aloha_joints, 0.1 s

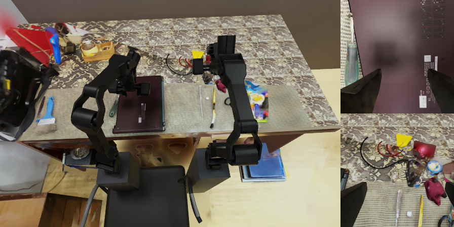R joints 0 71 73 -44 -1 -1, 354 -229 261, 74 2 -67, 2 -100 -1, 86. L joints -18 100 82 -68 -5 -13, 322 141 105, 9 6 -99, -9 -99 -7, 53. Camera -191 -30 845, 48 -2 -88, -5 -100 -1
[-0.312, 1.754, 1.429, -1.184, -0.086, -0.219, 0.61, -0.002, 1.243, 1.277, -0.776, -0.019, -0.010, 1.00]

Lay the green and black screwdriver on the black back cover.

[-0.078, 1.639, 1.280, -1.132, -0.031, 0.071, 0.58, -0.002, 1.243, 1.277, -0.776, -0.019, -0.010, 1.00]
